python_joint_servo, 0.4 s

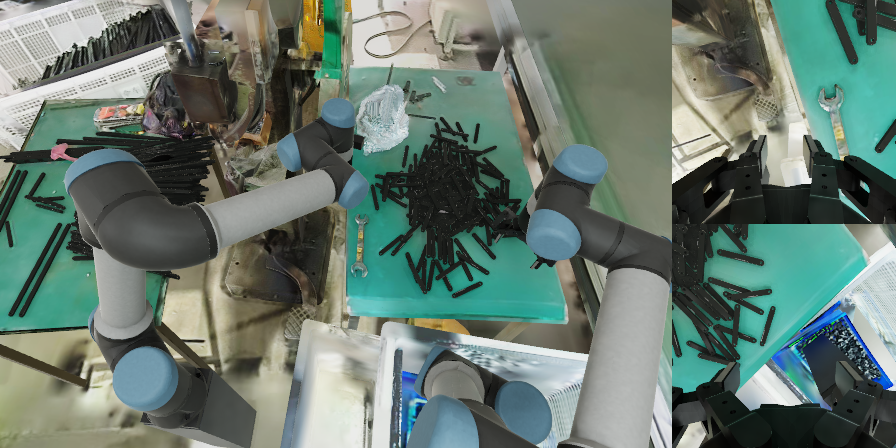R joints -205 -118 117 -88 -91 17, 318 -386 314, -3 -1 -100, -66 -75 2, 85. L joints -225 -67 87 -110 -90 -29, 541 32 193, -1 0 -100, -27 -96 0, 33. Camera -148 -15 1101, 54 4 -84, 9 -100 1
right.servo_j([-3.573, -2.051, 2.040, -1.535, -1.586, 0.297])
right.gripper.move(0.085)
left.servo_j([-3.923, -1.177, 1.523, -1.913, -1.577, -0.510])
left.gripper.move(0.033)

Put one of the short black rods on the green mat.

left.servo_j([-3.974, -0.820, 1.094, -1.838, -1.571, -0.708])
